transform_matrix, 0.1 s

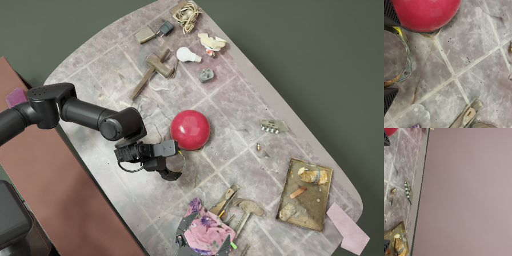R 485 -333 260, 92 28 -26, 29 -96 -1, 108. L 512 -98 89, 42 -26 -87, -53 -85 -1, 79. Camera 417 -301 1476, 15 19 -97, 79 -61 0
right matrix: 0.256 0.287 0.923 0.485 0.064 -0.958 0.281 -0.333 0.964 -0.013 -0.264 0.260; gripper: 0.108
left matrix: 0.733 -0.532 0.423 0.512 -0.465 -0.846 -0.260 -0.098 0.497 -0.006 -0.868 0.089; gripper: 0.079

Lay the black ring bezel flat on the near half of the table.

left matrix: 0.711 -0.574 0.406 0.490 -0.501 -0.819 -0.281 -0.113 0.494 -0.004 -0.870 0.074; gripper: 0.066
